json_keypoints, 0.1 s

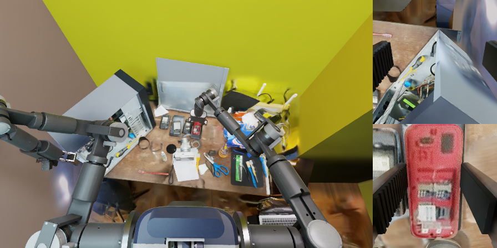R 621 -60 45, 15 -2 -99, -18 -98 -1, 47. L 262 477 406, -1 -2 -100, -2 100 -2, 75. Camera 38 -2 1213, 45 1 -89, 1 -100 0
{"right": {"points": [603.9, -58.0, 163.5, 627.3, -26.8, 45.2, 615.6, -92.7, 44.5]}, "left": {"points": [262.4, 479.8, 525.8, 260.6, 524.3, 404.7, 262.4, 429.5, 407.0]}}

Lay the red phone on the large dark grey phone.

{"right": {"points": [602.6, -58.2, 152.0, 624.9, -30.2, 33.5, 614.6, -89.9, 32.9]}, "left": {"points": [262.5, 480.0, 526.0, 260.7, 524.4, 404.9, 262.4, 429.6, 407.2]}}
